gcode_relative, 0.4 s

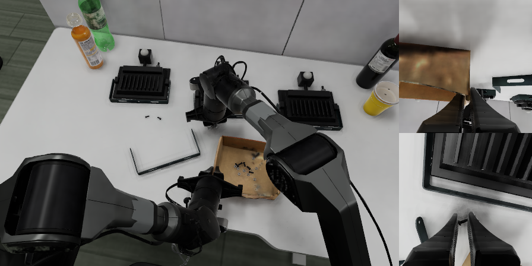R 392 11 24, 7 4 -100, 38 -93 -1, 11. L 240 -20 51, 73 -4 -68, -2 100 -8, 6. Camera 13 -28 705, 45 9 -89, 19 -98 0

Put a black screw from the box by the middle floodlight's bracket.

T1 G91 G1 X0.3 Y0.5 Z-0.4 A0.0 B0.0 C0.0 S6.6
T2 G91 G1 X0.0 Y0.0 Z0.0 A0.0 B0.0 C0.0 S3.3
